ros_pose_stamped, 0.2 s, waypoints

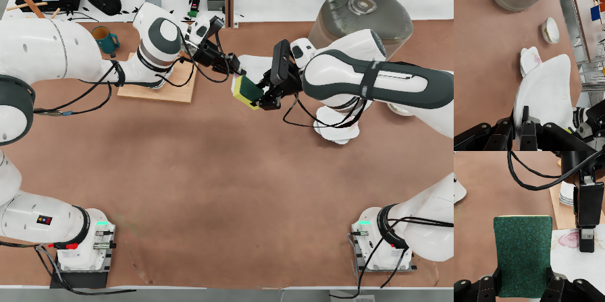R 362 -72 322, 10 68 -72, 99 -16 -1, 54. L 468 -33 290, -14 -82 -56, -36 -49 80, 10. Camera -92 7 1032, 36 1 -93, 0 -100 -1
right_pose: {position: {x: 0.3617, y: -0.0716, z: 0.3221}, orientation: {x: -0.708, y: -0.600, z: -0.280, w: 0.246}}
right_gripper: {position: 0.0537}
left_pose: {position: {x: 0.4682, y: -0.0333, z: 0.2896}, orientation: {x: 0.862, y: -0.193, z: 0.024, w: 0.467}}
left_gripper: {position: 0.0102}

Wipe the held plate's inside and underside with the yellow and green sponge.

right_pose: {position: {x: 0.3683, y: -0.0726, z: 0.3150}, orientation: {x: -0.705, y: -0.599, z: -0.290, w: 0.246}}
right_gripper: {position: 0.0132}
left_pose: {position: {x: 0.4674, y: -0.0340, z: 0.2932}, orientation: {x: 0.861, y: -0.192, z: 0.025, w: 0.470}}
left_gripper: {position: 0.0000}
